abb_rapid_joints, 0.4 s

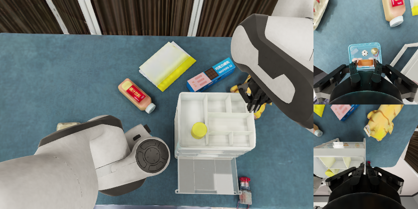R joints 13 1 -14 -123 -2 103 -50, 445 -267 241, -35 -2 -94, 7 -100 0, 5. L joints -83 3 47 -161 29 165 -148, 306 36 54, 14 11 -98, 63 -78 0, 53. Camera 184 -22 852, 37 4 -93, 9 -100 -1
T_ROB_R: MoveAbsJ [12.7,0.6,-14.2,-123.1,-1.6,103.4,-49.7], vmax, fine, tool0;
T_ROB_R: g_MoveTo 5.0;
T_ROB_L: MoveAbsJ [-82.9,3.4,47.3,-161.2,29.2,164.5,-147.7], vmax, fine, tool0;
T_ROB_L: g_MoveTo 52.7;

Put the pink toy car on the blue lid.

T_ROB_R: g_MoveTo 0.0;
T_ROB_L: MoveAbsJ [-82.1,8.1,44.9,-161.2,24.8,168.5,-145.7], vmax, fine, tool0;
T_ROB_L: g_MoveTo 12.4;
